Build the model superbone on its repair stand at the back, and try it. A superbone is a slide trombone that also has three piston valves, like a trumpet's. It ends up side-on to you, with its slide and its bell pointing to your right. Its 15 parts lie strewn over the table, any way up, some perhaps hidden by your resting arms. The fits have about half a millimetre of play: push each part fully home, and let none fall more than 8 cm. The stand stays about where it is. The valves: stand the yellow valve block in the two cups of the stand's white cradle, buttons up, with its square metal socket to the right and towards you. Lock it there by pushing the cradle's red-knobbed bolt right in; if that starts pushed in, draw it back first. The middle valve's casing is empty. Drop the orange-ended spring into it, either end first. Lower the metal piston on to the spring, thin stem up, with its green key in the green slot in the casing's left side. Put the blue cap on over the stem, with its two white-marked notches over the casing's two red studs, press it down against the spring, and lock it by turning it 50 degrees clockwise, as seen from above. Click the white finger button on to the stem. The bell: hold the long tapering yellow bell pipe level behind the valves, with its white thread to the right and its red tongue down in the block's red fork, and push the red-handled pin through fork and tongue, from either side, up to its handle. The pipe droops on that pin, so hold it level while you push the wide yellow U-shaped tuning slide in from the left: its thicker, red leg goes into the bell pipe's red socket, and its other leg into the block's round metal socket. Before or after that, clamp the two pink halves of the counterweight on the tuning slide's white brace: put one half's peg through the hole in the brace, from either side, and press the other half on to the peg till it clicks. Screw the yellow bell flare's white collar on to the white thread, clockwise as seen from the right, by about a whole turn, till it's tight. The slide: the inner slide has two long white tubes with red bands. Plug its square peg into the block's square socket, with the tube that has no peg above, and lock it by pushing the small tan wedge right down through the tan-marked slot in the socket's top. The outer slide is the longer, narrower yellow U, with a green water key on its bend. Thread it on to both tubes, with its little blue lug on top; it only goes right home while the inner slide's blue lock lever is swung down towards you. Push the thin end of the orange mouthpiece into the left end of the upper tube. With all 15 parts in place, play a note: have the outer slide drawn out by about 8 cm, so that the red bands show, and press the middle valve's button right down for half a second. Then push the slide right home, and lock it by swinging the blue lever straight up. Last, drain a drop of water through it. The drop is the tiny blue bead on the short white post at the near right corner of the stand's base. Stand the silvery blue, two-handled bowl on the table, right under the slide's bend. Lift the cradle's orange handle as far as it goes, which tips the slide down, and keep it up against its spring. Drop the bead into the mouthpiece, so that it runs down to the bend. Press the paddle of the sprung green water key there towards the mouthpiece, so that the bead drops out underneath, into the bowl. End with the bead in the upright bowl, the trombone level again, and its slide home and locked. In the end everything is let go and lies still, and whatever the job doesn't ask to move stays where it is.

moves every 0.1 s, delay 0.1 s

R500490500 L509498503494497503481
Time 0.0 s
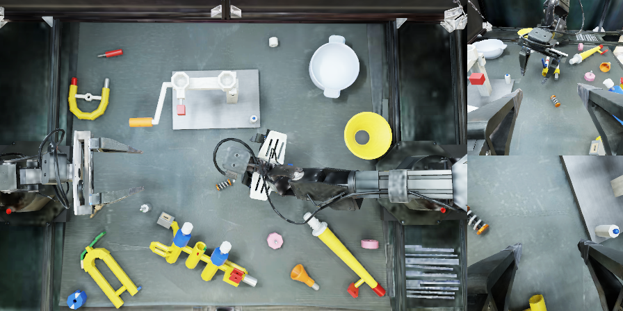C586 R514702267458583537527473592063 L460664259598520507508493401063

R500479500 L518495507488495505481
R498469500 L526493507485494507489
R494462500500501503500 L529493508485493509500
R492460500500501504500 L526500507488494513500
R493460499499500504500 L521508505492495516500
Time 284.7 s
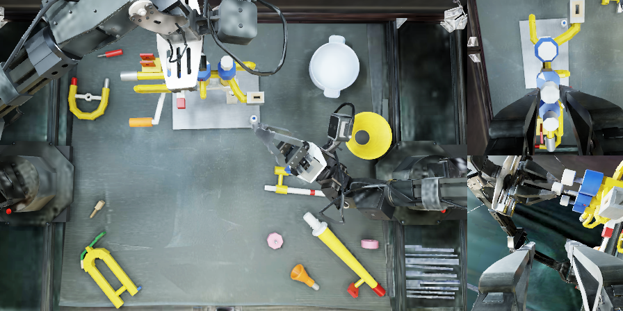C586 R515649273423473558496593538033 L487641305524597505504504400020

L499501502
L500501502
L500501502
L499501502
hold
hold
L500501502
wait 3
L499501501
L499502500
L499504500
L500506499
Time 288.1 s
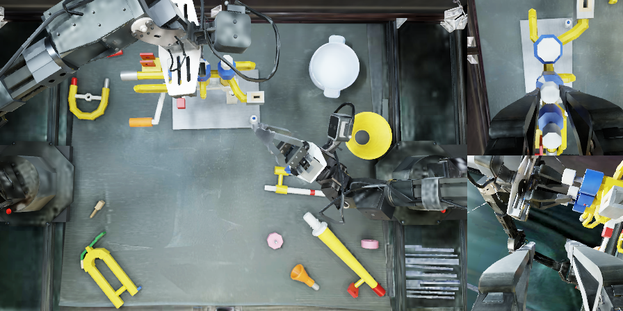C586 R515649273423473558496593538033 L487649306527596506505505400020

L500512498498501503490
L500512499498500503490
L499513499499500503490
L499513499499500503490
L500513499498500504490
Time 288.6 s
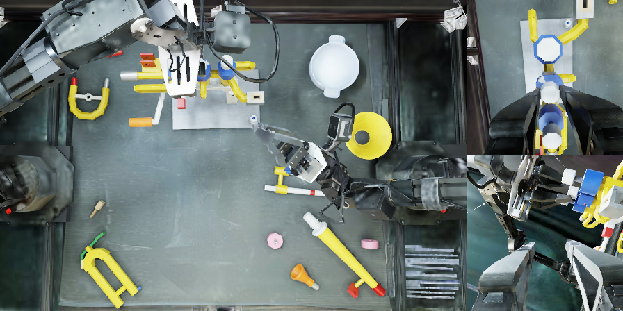C586 R515649273423473558496593538033 L487649306527596507505505400020

L500513499498500504490
L500513499498500504490
L500507499498500503490
L500502499499500502490
L500498500
L501493501500500500490
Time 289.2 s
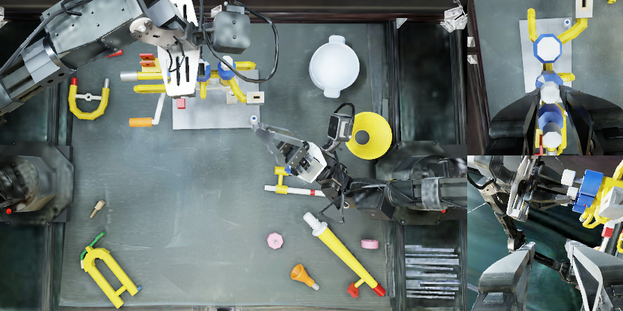C586 R515649273423473558496593538033 L487648305527596506505505400020

L501497501500500501514
L501500501500500501514
L501502501500500501512
L502502501
L502502501
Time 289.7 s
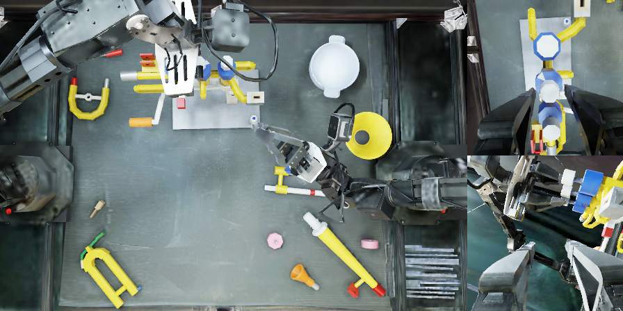C586 R515649273423473558496593538033 L486647305526596506505505400033

L502502501
L502502501
L499491501
L496481500
L490476500499498500509
L486476499499498500509
L475482498499495500506
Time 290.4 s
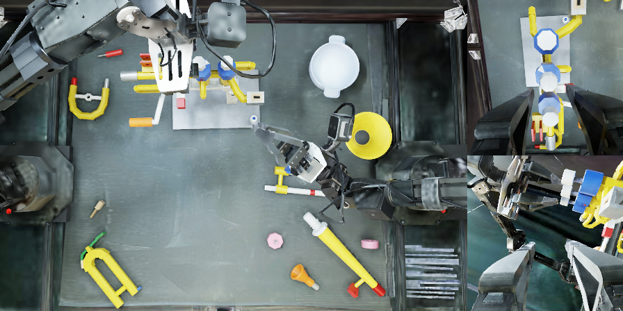C586 R515649273423473558496593538033 L484642305525597506505505400038

L466487495500493500500
L473495496500494500500
L472504497499494500500
L468513496498494501500
L462514496499492501500
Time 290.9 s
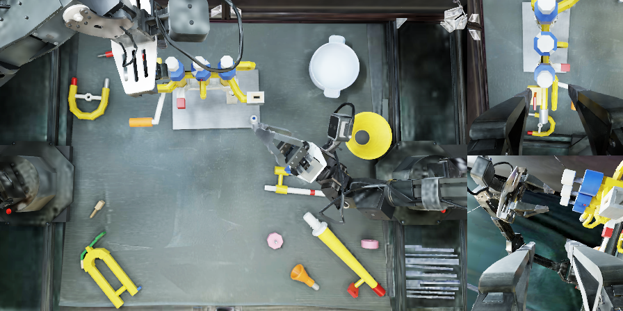C586 R515649273423473558496593538033 L470638303525596508514504401042

L463518495499492501500
L463521495499492501500
L463523496499492502500
L476517497499495502500
L477520497498495502500
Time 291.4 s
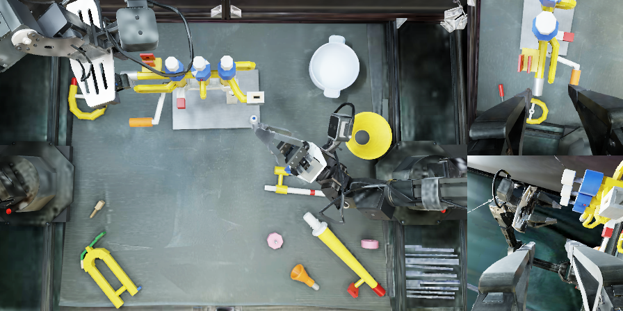C586 R515649273423473558496593538033 L454644300524596510524504403042

L473525496498495502500
L468529496498493501500
L479521498499495501500
L479523497498495502500
L476528496498495502500
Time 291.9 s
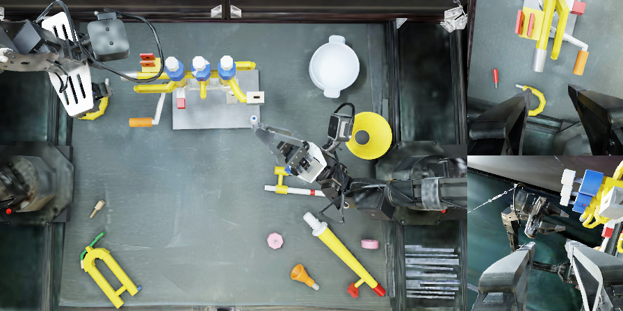C586 R515649273423473558496593538033 L443652298524596511531504405042

L471533496498494502500
L480524498498495502500
L481526498498496502500
L478531497498495502500
L473535496498495502500
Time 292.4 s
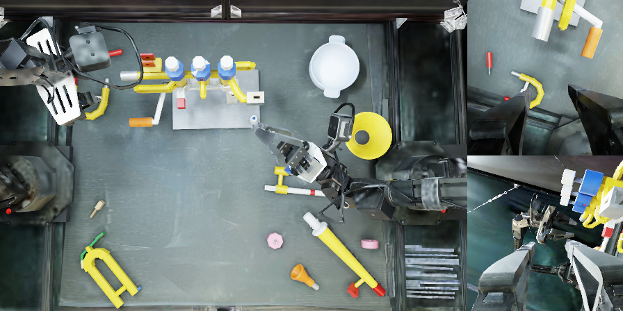C586 R515649273423473558496593538033 L433661296522597512538503407042

L481526498498496502500
L482527497498497502500
L479532496497496502500
L475537496497495502500
L482528498497496502500
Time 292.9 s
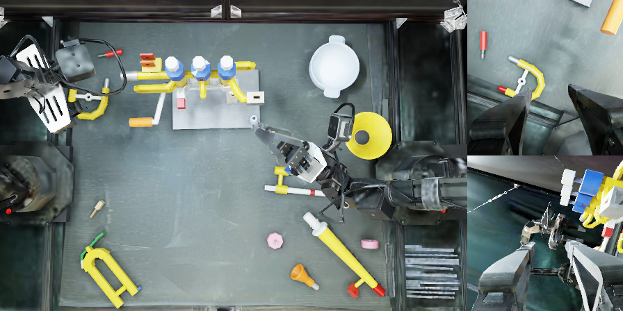C586 R515649273423473558496593538033 L422673294521597514545503411042

L483529497498497502500
L481534496498497502500
L479537495497496502500
L480538495497496502500
L483535496497496502500
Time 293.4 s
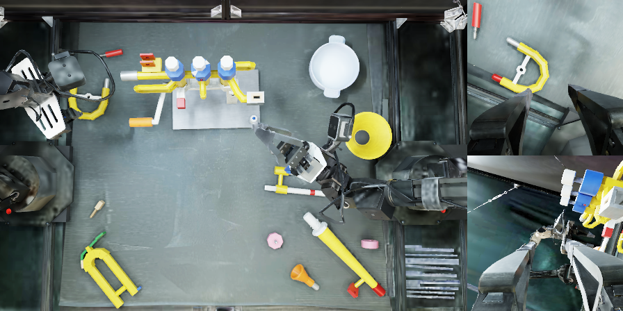C586 R515649273423473558496593538033 L414684293520597514549503413042

L487530496497498502500
L492527497497499502500
L496525497497499501500
L498522497497499502500
L499520497497500502500
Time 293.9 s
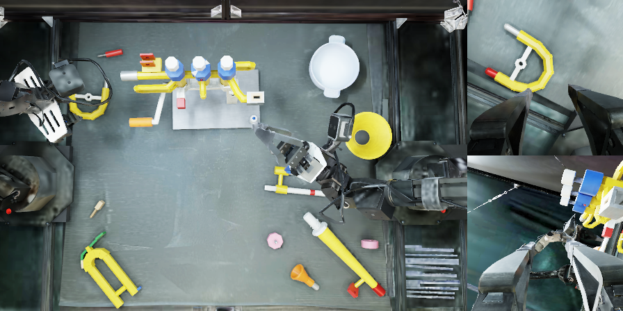C586 R515649273423473558496593538033 L410694293520597516552503414042

L500518497496500502500
L500517497496500502500
L500514496497501502500
L500513496497501502500
L500514496497501502500
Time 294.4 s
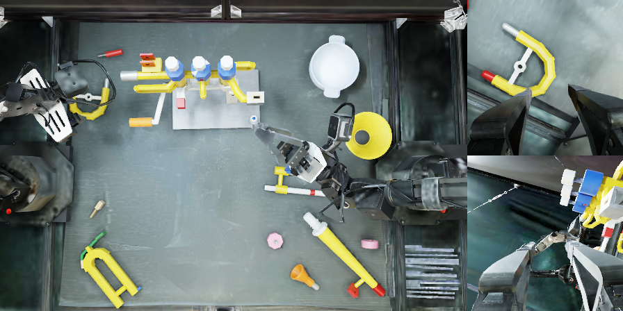C586 R515649273423473558496593538033 L411697294520597516552503415042

L500514496497501502500
L500513496497501502500
L500511495496501502500
L500509495497501502500
L499508495497501502500
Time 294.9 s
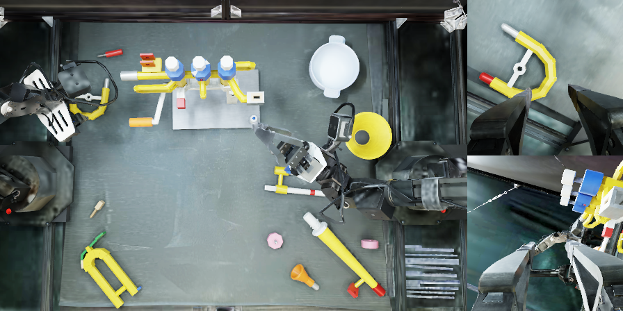C586 R515649273423473558496593538033 L411699294520597516552503415042

L499508495497501502500
L499507495497501502500
L498508495496501502500
L499508495496501502500
L499507495497501502500
L499507495497500502500
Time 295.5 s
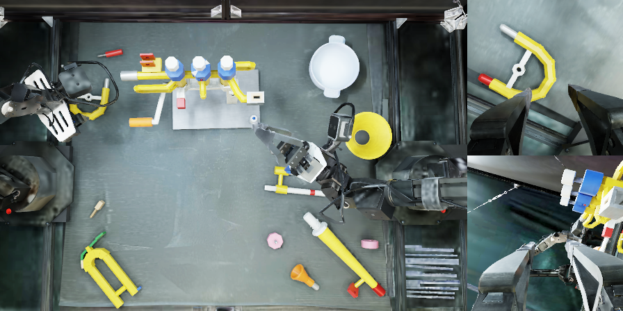C586 R515649273423473558496593538033 L411699294520597515552503414042

L499507495497500502500
L499507495497501502500
L499507495497501502500
L499507495497500502500
L499507495497500502500
L499507495497501502500
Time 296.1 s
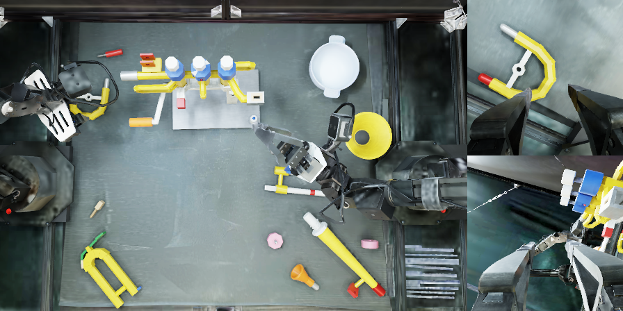C586 R515649273423473558496593538033 L411699294520597515552503415042

L499507496497501502500
L499507496497501502500
L498507495497501502500
L498507495497501502500
L498507495497501502500
L499507495497501502500
L499507495497501502500
L499507496497500502500
L498507495497500502500
L499506496497501502500
L498507495497501502500
L498507495497501502500
L499507496497501502500
L498507495497501502500
L499507495497501502500
L499507495497501502500
L499507495497501502500
L499506496497500502500
L500515497497500502500
L502523497497500502500
L503528496496501502500
L504527496496501502500
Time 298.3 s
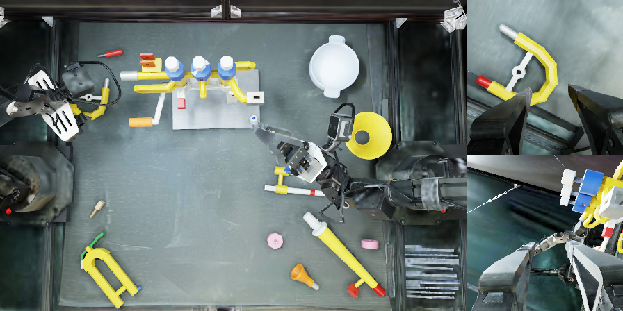C586 R515649273423473558496593538033 L412704295520597515552503415042

L501521495497501502500
L501519495497501502500
L500518495497501502500
L500517495497501502500
L500515494497501502500
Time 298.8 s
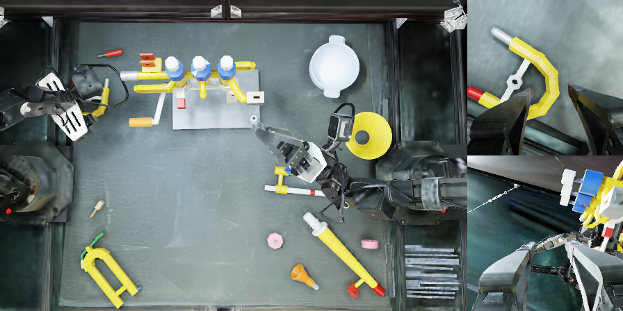C586 R515649273423473558496593538033 L414709295520597515553502415042

L500515494497501502500
L499513494497501502500
L499513494497501502500
L499513493497501502500
L499513493497501502500
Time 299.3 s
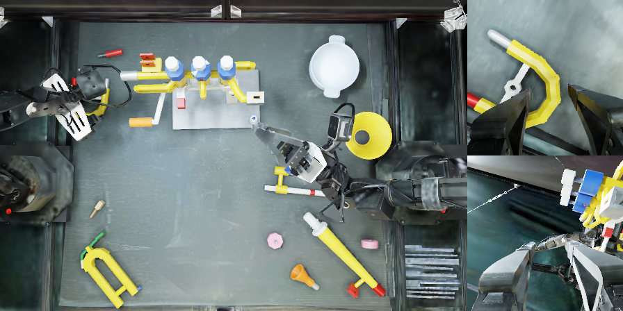C586 R515649273423473558496593538033 L414712296520597515553502415042

L498512493497501502500
L497510492497501503500
L497509492497502503500
L498508493497502502500
L498507493497501502500
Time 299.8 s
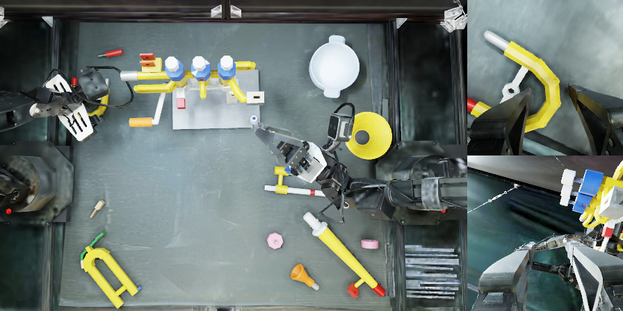C586 R515649273423473558496593538033 L415713296520597515552502415042

L497508493497500502460
L497507493497500502460
L497507493497501502472
L497507493496501502485
L497507493497500502485
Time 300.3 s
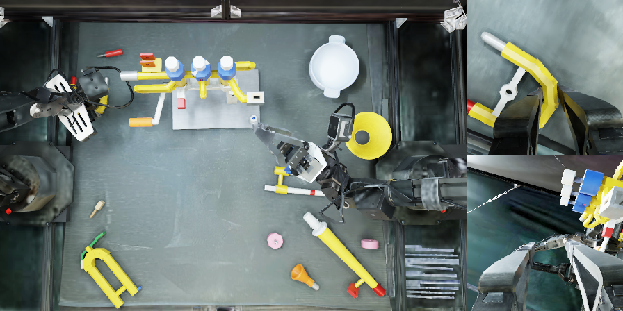C586 R515649273423473558496593538033 L415713296520597515552502415016

L497507493497500502485
L497507493497500502490
L497507493497500502490
L497507493497500502490
L497507493497501502490
L496507493497501502490
L496507493496500502490
L497507493497501502490
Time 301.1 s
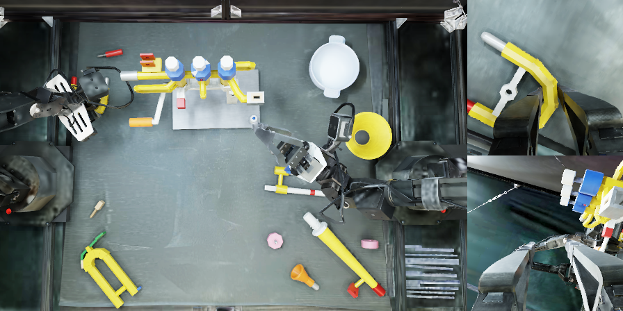C586 R515649273423473558496593538033 L415713296520597515552502414016

L497507493497500502490
L497507493497500502490
R498506500500499493500 L497497493497500502490
R497512500499498487500 L497486494497500502490
R498517499498496482500 L500479492497502502490
R500521498498494479500 L504476492498504502490
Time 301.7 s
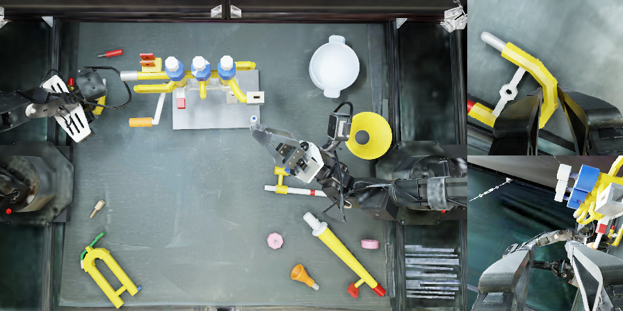C586 R514651273420481557504593537033 L414710294519597513552501415016

R502523496499493479500 L514480483498509501490
R504524494499493479500 L523484476499513500490
R504518495500495486500 L519492480499510500490
R505515495500495488500 L520495478499511501490
R506516494500495488500 L523495476499512501490
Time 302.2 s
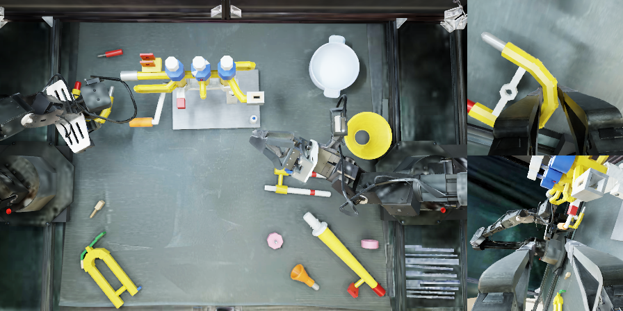C586 R514658271413505548526589538033 L421701287522597511541501409016

R507517494500494486500 L529494471499515500490
R508517492501493486500 L530494470499515500490
R510517492501493486500 L531494470499515500490
R510518491501493486500 L531495470499515501490
R507513494501496491500 L521498480499510502490
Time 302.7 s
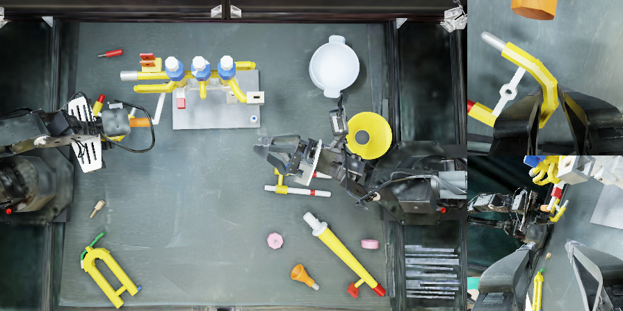C586 R517663268411520540537583541033 L434698277526596506522500402016

R508514494501495491500 L521499480500509502490
R511516492501494489500 L525499477500511501490
R513517491501493487500 L531498470500514500490
R509512494500495491500 L522499479500510501490
R510513494500495491500 L523499480499510501490
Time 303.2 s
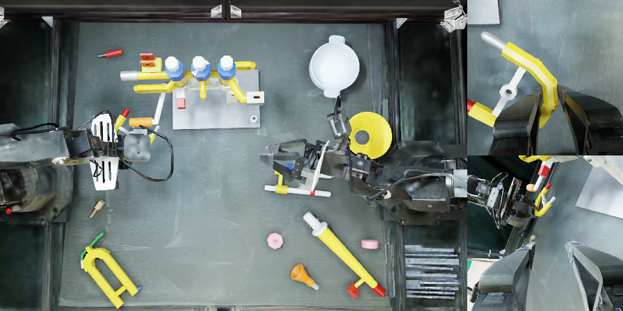C586 R521668264411533532545576547033 L446696267527596502504501400016

R513515492501494490500 L526500478499511501490
R516517490501493488500 L531499471500514500490
R511514493501495491500 L523500478500510500490
R512514492500494491500 L523500478500510501490
R515515491501493490500 L527500477500511501490
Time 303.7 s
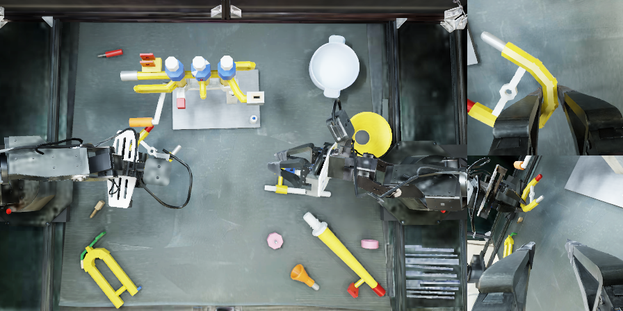C586 R526671260413543525549570552033 L456694259528596498491500400016

R518517489501492489500 L532500470500515500490
R513513492500495492500 L523501478500511500490
R514513492500495492500 L523501478500510500490
R517514491500493490500 L528501476500511500490
R520516489500492488500 L532501470500513500490
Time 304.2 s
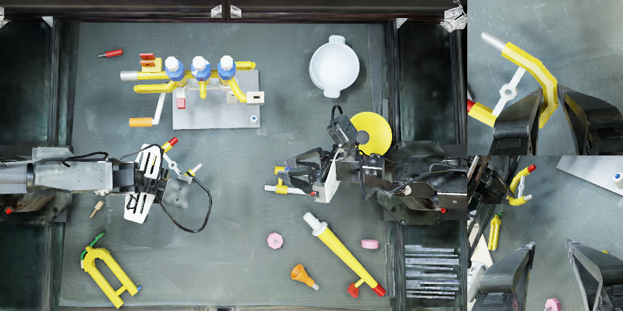C586 R532675257416552517551562560033 L467693251529596494475501403016

R514512493500495492500 L523502478500510501490
R516512491501495491500 L523502478500510501490
R519514490502493490500 L528502476500511500490
R523516488502492488500 L533502470500513500490
R516512492503494491500 L523502477500510500490
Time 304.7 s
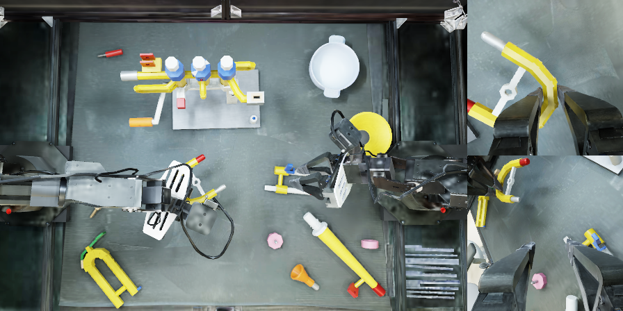C586 R540680252423563507551556566033 L481692241528595489458502409016

R517513492503493491500 L523502477500510500490
R519513490502491491500 L527502476500511500490
R522514487501490490500 L533502471500513500490
R515511491499494492500 L523502477500509500490
R514510494499496493500 L523502477500509500490
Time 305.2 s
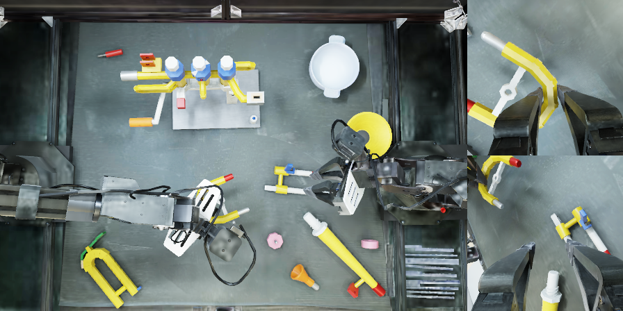C586 R547683249429571500548547574033 L493692232527595485445502416016

R514510494499496493500 L528502475500511500490
R516511493500495493500 L533502470500513499490
R512509495500497495500 L522502476500509500490
R510508496500497495500 L523502477500509500490
R510508495499497495500 L528503475500511500490
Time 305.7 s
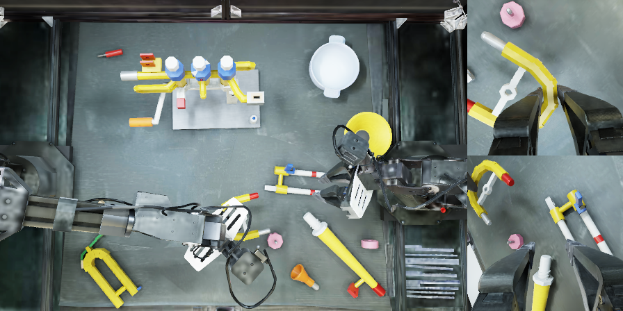C586 R551684247433575497546544577033 L504692225526595482435503424016

R511508495499496494500 L531503473500512499490
R510507496499497495500 L529503472499512499490
R509507497499498496500 L526502474499511499490
R508507497499498496500 L522501478499508499490
R507506497499499496500 L518503482500506500490
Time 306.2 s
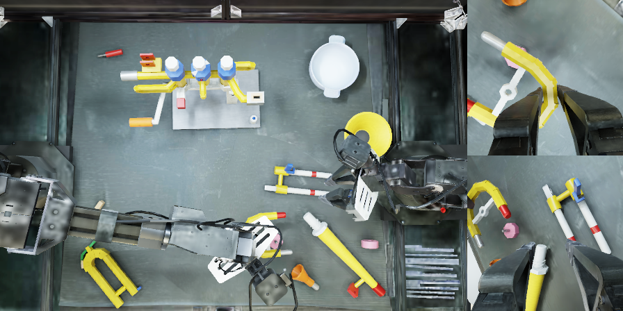C586 R555686245437577494543542580033 L518694216524595478424504435016

R506506498499499496500 L514504485500506500490
R505506498499499497500 L510504488500505500490
R504505498 L506505490499503499490
R504505499 L503507492
R504505499499500497500 L502507493
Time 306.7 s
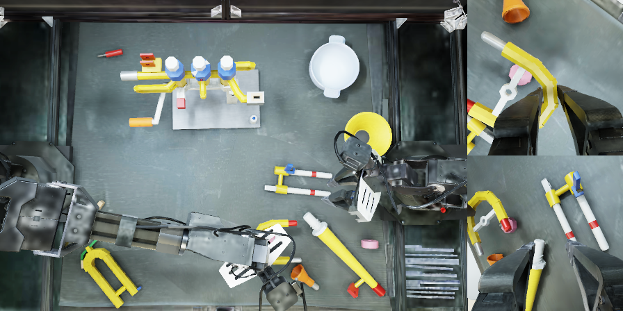C586 R557686245438578493542541581033 L522696213523595477421504439016

R503505499499500497500 L501507493
R502505499 L500509493
R502504500 L499509493
R502504500 L498509493
R501504499 L498507495
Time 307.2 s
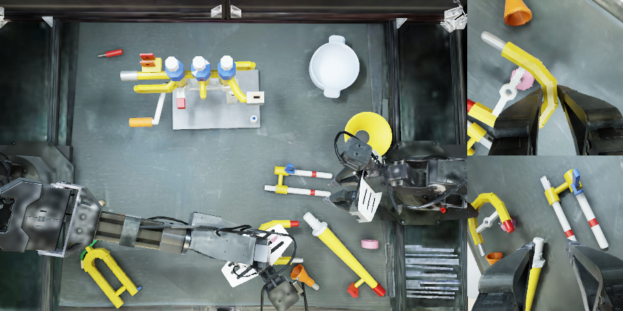C586 R557686245439579492542541581033 L523698212524594477421505439016

R501504500 L497506495
R501504500 L497504495
R501504500 L497504495
R501504499 L497504495
R501504499 L497504495
R501504500 L497504495
R501504499 L497504495
R501504499 L498502496
R501504499 L498501497
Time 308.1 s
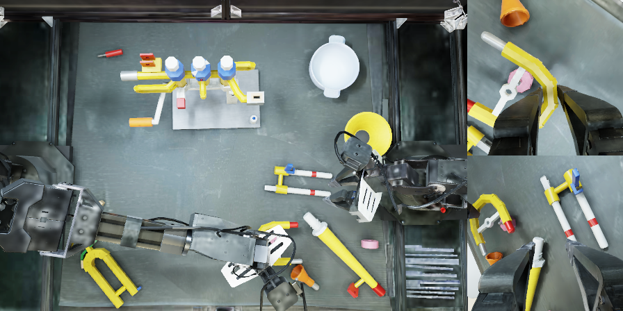C586 R557686245439579492542540581033 L523699211523594477421504439016

R501504500 L499501499
R501504500
R501504499
R501504500
R501504500
R501504500
R501504500
R501504499
R501503499
R501502500
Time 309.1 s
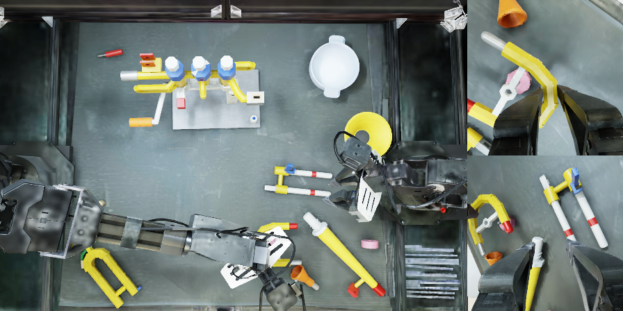C586 R557687245440580492543540581033 L523700211522595477420504440016

R501502500
R500502500
hold
R501502499
R500502500
hold
L500497500
L499494500501500501490
L500493501
L501491500
L502492500
L503490500500499499490
L503491500
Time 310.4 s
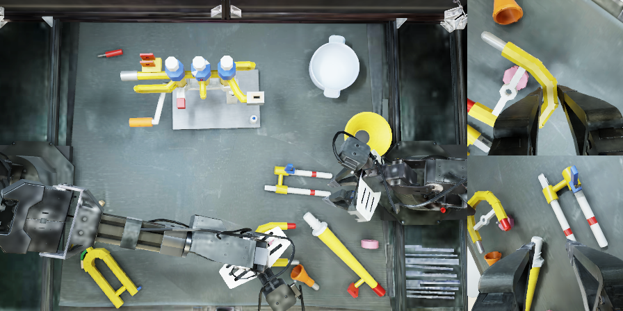C586 R557687245441580492543540581033 L521699211520595478420503440016

L503492500
L503493500
L503493500
L504493499
L504493499
L503493499
L503494499
L503494499
L503494499
L503493499
L503494499
L503493499
L502495501
